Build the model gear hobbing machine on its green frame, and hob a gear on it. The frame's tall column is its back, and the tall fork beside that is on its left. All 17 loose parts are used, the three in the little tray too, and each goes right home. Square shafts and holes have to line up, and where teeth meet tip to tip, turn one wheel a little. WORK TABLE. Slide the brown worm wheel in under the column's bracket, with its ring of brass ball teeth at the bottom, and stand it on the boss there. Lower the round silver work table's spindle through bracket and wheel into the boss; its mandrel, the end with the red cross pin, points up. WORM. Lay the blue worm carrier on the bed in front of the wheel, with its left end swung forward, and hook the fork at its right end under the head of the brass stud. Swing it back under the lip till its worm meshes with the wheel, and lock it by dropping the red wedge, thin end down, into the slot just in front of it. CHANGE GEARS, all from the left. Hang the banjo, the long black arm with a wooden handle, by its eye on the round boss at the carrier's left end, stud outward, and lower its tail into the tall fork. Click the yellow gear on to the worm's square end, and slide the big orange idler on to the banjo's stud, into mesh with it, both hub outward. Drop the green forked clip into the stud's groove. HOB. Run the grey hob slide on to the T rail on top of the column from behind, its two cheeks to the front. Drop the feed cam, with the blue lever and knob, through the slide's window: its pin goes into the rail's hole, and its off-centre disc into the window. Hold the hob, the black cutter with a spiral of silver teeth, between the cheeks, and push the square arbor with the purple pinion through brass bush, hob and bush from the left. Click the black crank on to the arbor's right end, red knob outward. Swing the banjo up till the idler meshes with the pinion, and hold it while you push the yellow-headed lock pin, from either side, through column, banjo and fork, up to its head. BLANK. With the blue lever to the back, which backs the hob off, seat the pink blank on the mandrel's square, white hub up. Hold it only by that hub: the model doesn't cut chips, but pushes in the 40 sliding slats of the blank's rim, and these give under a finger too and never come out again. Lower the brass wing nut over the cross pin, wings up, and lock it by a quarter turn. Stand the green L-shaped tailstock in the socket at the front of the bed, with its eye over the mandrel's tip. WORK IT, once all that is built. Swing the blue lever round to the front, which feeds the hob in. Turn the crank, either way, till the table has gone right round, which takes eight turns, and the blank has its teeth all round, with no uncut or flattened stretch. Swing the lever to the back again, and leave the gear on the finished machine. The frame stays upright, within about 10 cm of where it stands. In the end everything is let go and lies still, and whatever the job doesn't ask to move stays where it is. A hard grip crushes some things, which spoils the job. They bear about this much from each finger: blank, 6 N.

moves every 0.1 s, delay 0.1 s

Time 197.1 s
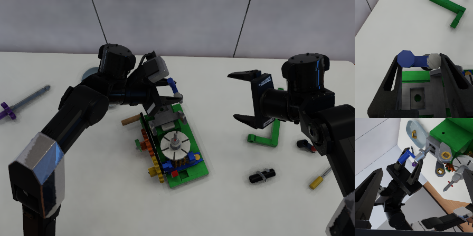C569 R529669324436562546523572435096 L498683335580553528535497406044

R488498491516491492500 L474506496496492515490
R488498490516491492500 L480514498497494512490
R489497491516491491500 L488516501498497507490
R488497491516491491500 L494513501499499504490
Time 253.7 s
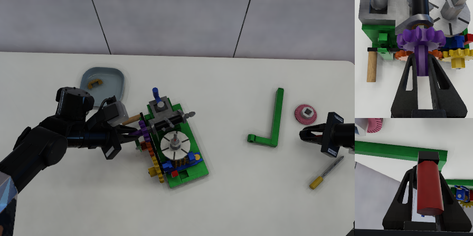C569 R584713318443577529474516405023 L474695311575563522537488408016

R489492509514486498490 L503500501488500494490
R489491510514486498490 L503499500488500494490
R489491509514486498490 L503499500488500494490
R489491509515486498490 L503499500488501495490
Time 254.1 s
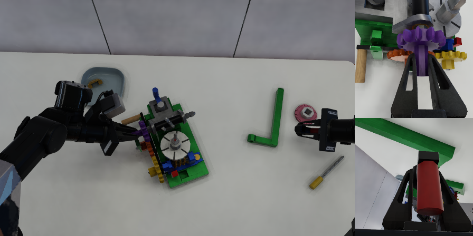C569 R580711321440574531494534406023 L474695311579560512536471411016

R489493509515486498490 L503500500493501497490
R488493509514487498490 L503500500497500498490
R488492508514487498490 L503500500
R488492508515486498490 L503500500
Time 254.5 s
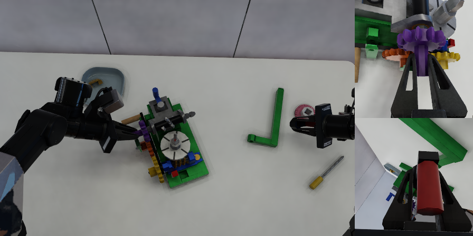C569 R576709324436570533513552416023 L474695311581558508535463414016

R488492508515487498490 L503500500
R488492508515487498490 L503500500
R488492507515486498490 L503499500
R488492507515487498490 L503499500
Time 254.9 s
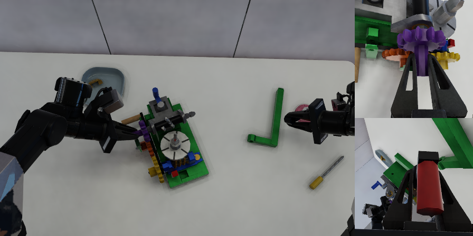C569 R572706326433566534531567432023 L474695311581558508535463414016

R488492507515487498490 L503500500
R488492506516487498490 L503500500
R488492506516487498490 L503499500
R488493505516487498490 L503499500
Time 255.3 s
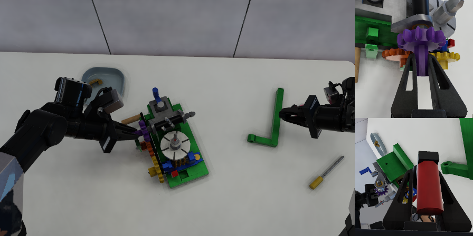C569 R568704328429561535545577456023 L474695311581558508535463414016

R487493505515488498490 L503500500
R487493505515488499490 L503500500
R487493504515487499490 L503499500
R488494504515488498490 L503499500
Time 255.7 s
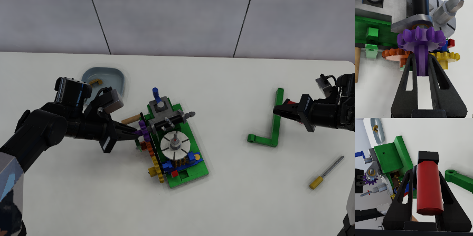C569 R563701330425556535554582482023 L474695311581558508535463414016

R487494505516488498490 L503500500
R487493505516488498490 L503500500
R487493504516488499490 L503500500
R487493504516488499490 L503499500
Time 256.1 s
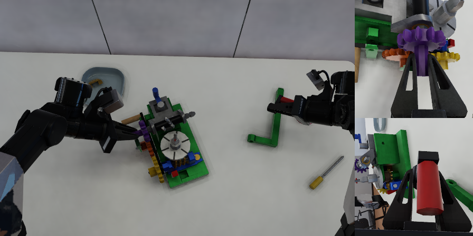C569 R559700331422552534558581510023 L474695311581558508535463414016

R487494503516488499490 L503499500
R487494503516488499490 L503500500
R487494503517488499490 L503500500
R487494503517489499490 L503499500
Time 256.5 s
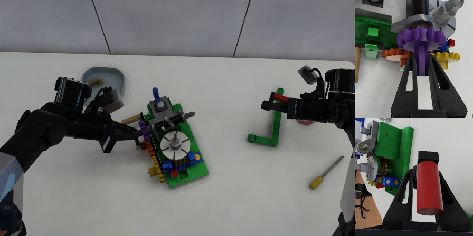C569 R555698332418547532556574538023 L474695311581558508535463414016

R487495503516489499490 L503499500
R487495502516489499490 L503500500
R487496502516489499490 L503500500
R487495502517489500490 L503499500
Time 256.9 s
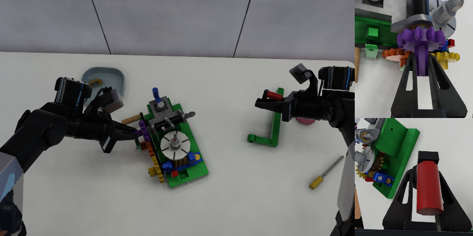C569 R550696333414543529551560562023 L474695311581558508535463414016

R487495502517489500490 L503500500
R487496501517489500490 L503500500
R487496501517489500490 L503499500
R487496501517489500490 L503499500
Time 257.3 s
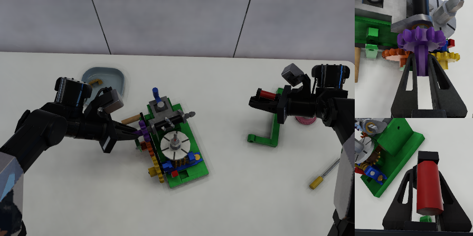C569 R546695334411537525541541581023 L474695311581558508535463414016

R491497501509494500490 L503500500
R492498501508495501490 L503500500
R492497501511494501490 L503499500
R492498500511493500490 L503500500
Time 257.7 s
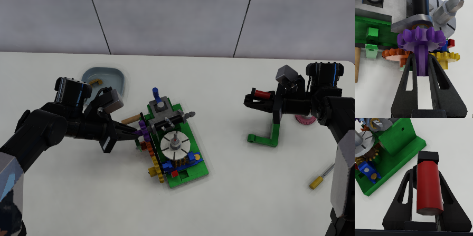C569 R542694334409534523533526591023 L474695311581558508535463414016

R492498499511493500490 L503500500
R491498500511493501490 L503499500
R491498500511493501490 L503499500
R494498500506496501490 L503500500
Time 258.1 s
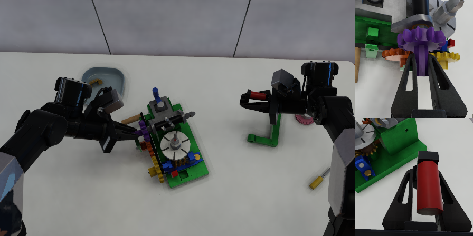C569 R539694334407531519524511596023 L474695311581558508535463414016

R497498500 L503500500
R499498500 L503499500
R500498500 L503500500
R500498501 L503500500
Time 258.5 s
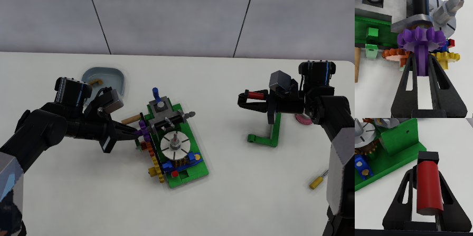C569 R538694334407531519522508597023 L474695311581558508535463414016

R500497501 L503499500
L503500500
L503500500
L503499500
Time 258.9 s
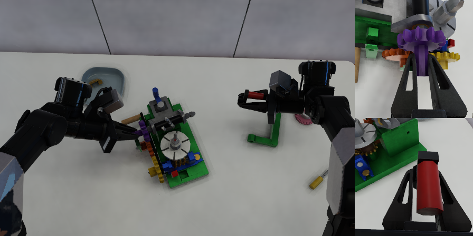C569 R538693334406530518521508597023 L474695311581558508535463414016

L503499500
L503500500
L503500500
L503500500
R495500499508496500490 L503499500
R491499499515492500490 L503500500
R488500498517491501490 L503500500
R486502498517491501490 L503500500
R486502498517491501490 L503499500
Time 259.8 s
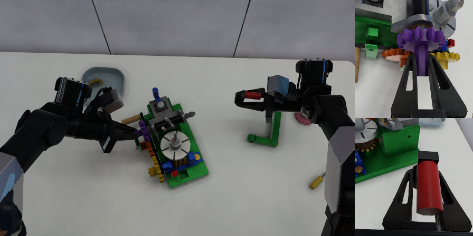C569 R536692334405526515512488598023 L474695311581558508535463414016

R486503497517490501490 L503499500
R486503497517491501490 L503500500
R486503498516491502490 L503500500
R486502497518491502490 L503500500
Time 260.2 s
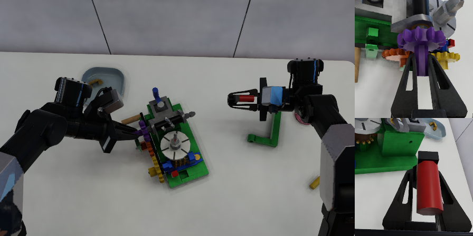C569 R531692333403522509501463593023 L474695311581558508535463414016

R486503497517492502490 L503500500
R485503496517492502490 L503500500
R485503495518491503490 L503500500
R485504495517492503490 L503500500
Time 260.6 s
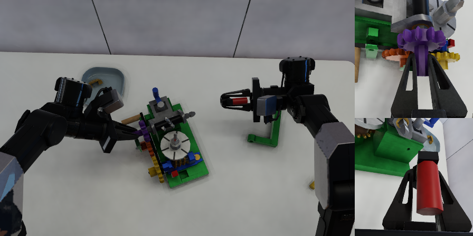C569 R526692332402517503492440579023 L474695311581558508535463414016

R485504495517492503490 L503499500
R484504493517492503490 L503499500
R484504494517492503490 L503500500
R483504493517492504490 L503500500
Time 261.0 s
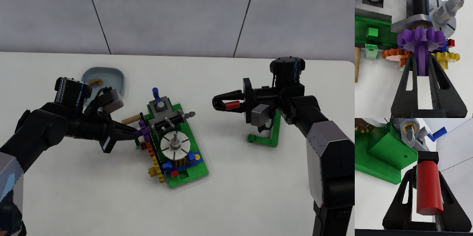C569 R521693331401513497488421560023 L474695311581558508535463414016

R484505493514493504490 L503499500
R487505493510495502490 L503499500
R489505494507497501490 L503500500
R491503495505498501490 L503500500
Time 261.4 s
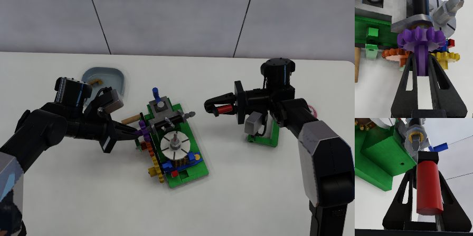C569 R517694329401510491487411543023 L474695311581558508535463414016

R491503494504498501490 L503500500
R492502494504498501490 L503499500
R491502494504498501490 L503500500
R492501495504498501490 L503500500
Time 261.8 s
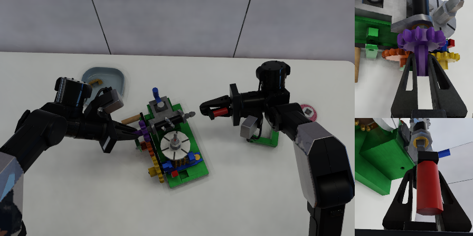C569 R514695328401509489488408538023 L474695311581558508535463414016

R494500496503499501490 L503499500
R497500498 L503500500
R499500498 L503500500
L503499500
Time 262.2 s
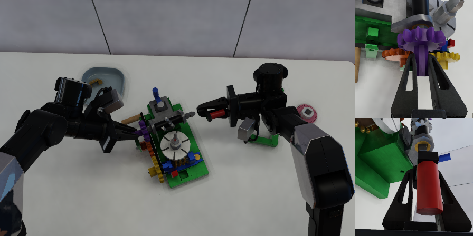C569 R512695327401508488488407535023 L474695311581558508535463414016

L503500500
L503500500
L503500500
L503500500
L503500500
L503499500
L503500500
L503500500
L503499500
R496501499500499499490 L503499500
R493502497500497499490 L503500500
R490501496 L503500500
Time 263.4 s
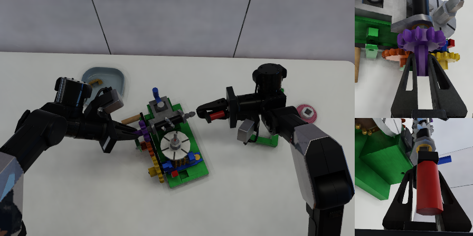C569 R512695326401509487487407534023 L474695311581558508535463414016

R490501497 L503500500
R490502497 L503499500
R490502495 L503500500
R490501495 L503500500
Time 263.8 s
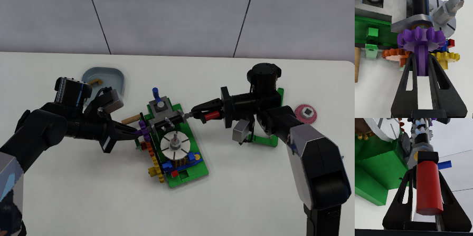C569 R508695325401509486487407534023 L474695311581558508535463414016

R490501495 L503500500
R491501495 L503500500
R490501495 L503500500
R490501495 L503500500
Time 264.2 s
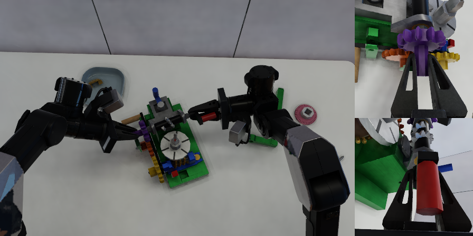C569 R507695324401509487487407534023 L474695311581558508535463414016

R488501494 L503500500
R487502493 L503500500
R490502494 L503500500
R493501496 L503500500
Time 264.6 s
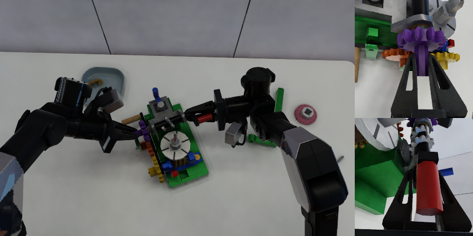C569 R504695323401509487487407534023 L474695311581558508535463414016

R495501497 L503500500
R495501497 L503500500
R495502497 L503500500
R495502497 L503500500
R496501497 L503500500
R496501497 L503500500
R496500497 L503500500
R496500497 L503500500
R496500497 L503500500
R496500497 L503500500
R496501497 L503500500
R496501497 L503500500
R496500497 L505500501
R496500497 L507500502
R496500497 L507500502
R496501497 L507500502
R496500497 L507500502
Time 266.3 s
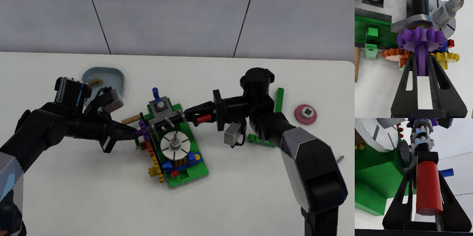C569 R504695323401509487487407534023 L474695311581558507535462414016

R496500497 L507500502
R496500497 L507500501
R496500497 L507500502
R496500497 L507500502
R496501497 L507500502
R496501497 L507500502
R496500497 L507500502
R496500497 L507500502
R496500497 L507500501
R496501497 L507500501
R498501498 L504500501
R501500499 L500500500500500500490
L500500500500500500524
L501500500500500500524
L501500499499500500518
L499501498
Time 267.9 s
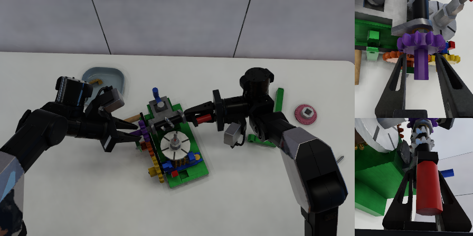C569 R504695323401509486487407534023 L475695312581558508535463414037

L498501498
L498501497
L498501498
L492496498
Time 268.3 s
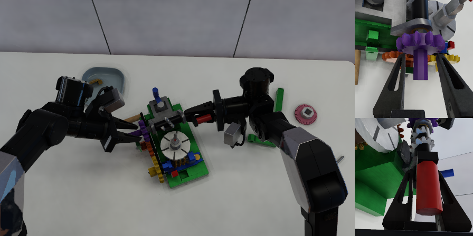C569 R504695323401509486487407534023 L475695312581558508535463414038

L487492498
L488492500
L490492500
L491492499
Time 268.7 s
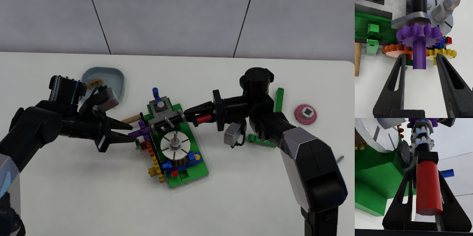C569 R504695323401509486487407534023 L471693311581558507535461415038

L491493500
L492493500
L492494500
L493494500
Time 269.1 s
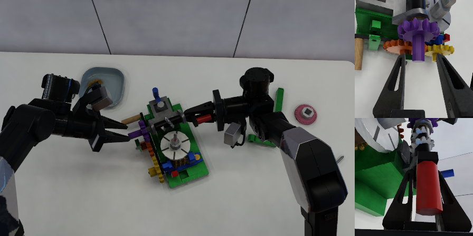C569 R504695323401509486487407534023 L468691311581558507535461415038

L493494500
L494496500
L497498500
hold
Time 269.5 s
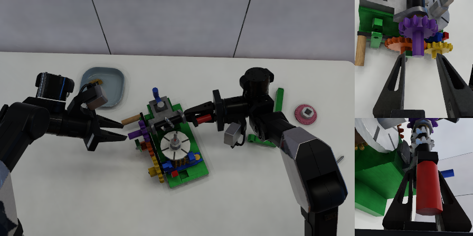C569 R504695323401509486487407534023 L466690311581558507535461415038

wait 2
L492491503499500499500
L485482506497501498500
L482495518492499494500
L484514526486499490500
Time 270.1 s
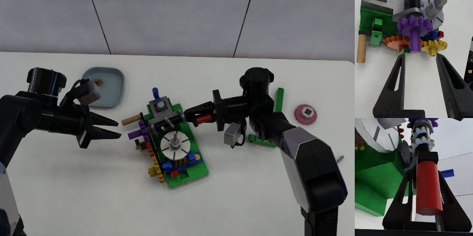C569 R504695323401509486487407534023 L463685312583556504532458415038

L489519519488499494500
L491524519489498495507
L492522518491498492507
L492525518491497492500
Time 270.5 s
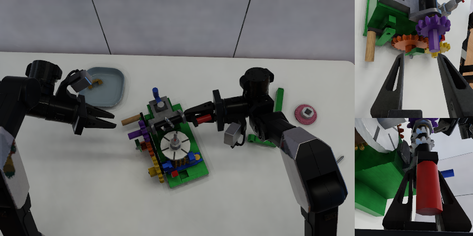C569 R504695323401509486487407534023 L459691319589546497528443423042

L492528516490497493500
L495523513492497494500
L495519511493497495500
L496516509495498495500
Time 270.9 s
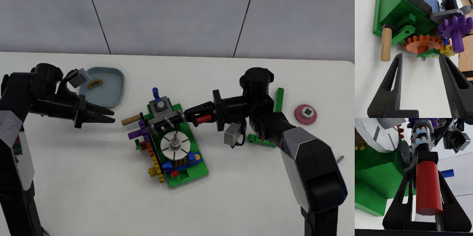C569 R504695323401509486487407534023 L457700325593537496524432431044

L497513507496499496500
L500511505497499498500
L502508503498499498500
L503506503499499498500
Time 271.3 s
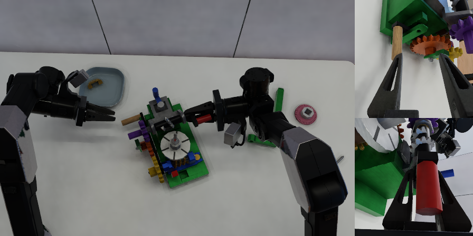C569 R504695323401509486487407534023 L457705327594533496522427435044

L503507502498499499500
L504507502498499498500
L504507502
L503506501
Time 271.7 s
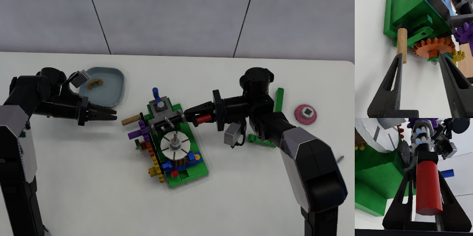C569 R504695323401509486487407534023 L457707329595530497522426437044

L502503500
L501502500
hold
hold
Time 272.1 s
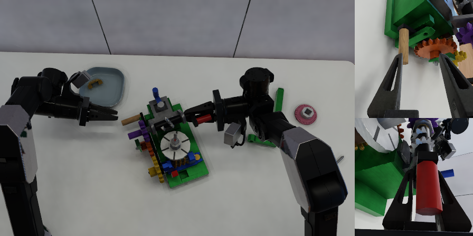C569 R504695323401509486487407534023 L458708329595530497521426437044

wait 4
L503509500
L506518500
L505514498
L505512498499500499500
L505513499
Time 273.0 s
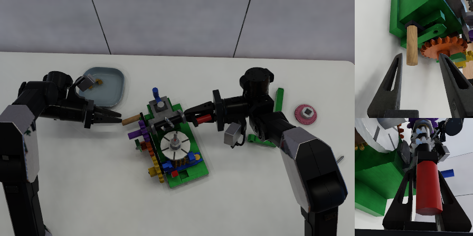C569 R504695323401509486487407534023 L460713329596529497521425437044

L505511498
L506507498
L508504499
L508503499
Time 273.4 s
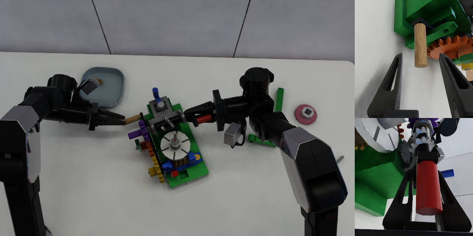C569 R504695323401509486487407534023 L462717329596529497521424438044

L506502499
L505502499
L506501499
L507501499
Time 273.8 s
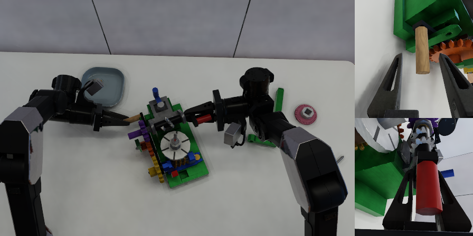C569 R504695323401509486487407534023 L464718329596528497521424438044

L506501499
L503500499500500500460
L500500499500500500460
L499499500501500500470
